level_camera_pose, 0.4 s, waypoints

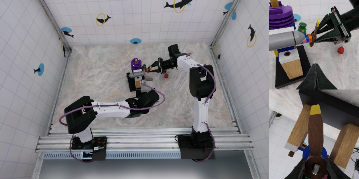R 66 831 617, -90 44 3, 18 42 -89, 27. L 37 766 464, 14 29 95, 99 -1 -14, 0. Camera 945, -4 87 49, 100 4 0
R516708404410544503518542411027 L509692366514529595599499486000

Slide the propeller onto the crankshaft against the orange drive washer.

R514708404410544503518542411020 L509691366514529594599499485000
